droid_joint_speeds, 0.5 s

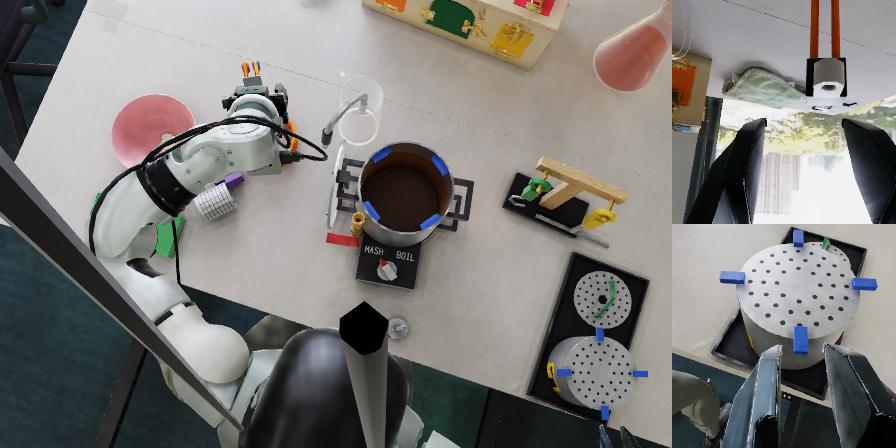R joints 46 -43 -55 -1 39 5 70, 116 -365 105, 79 31 -53, 37 -93 1, 21. L joints -65 76 -40 -6 47 -29 -75, 364 250 168, 64 27 -72, -44 90 -5, 43. Camera 87 24 936, 18 7 -98, 38 -92 0

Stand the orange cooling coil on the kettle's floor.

[0.00, 0.00, 0.00, 0.00, 0.00, 0.00, 0.00, 0.73, -0.05, -0.08, -0.05, 0.12, -0.01, 0.04, -0.12, 0.47]
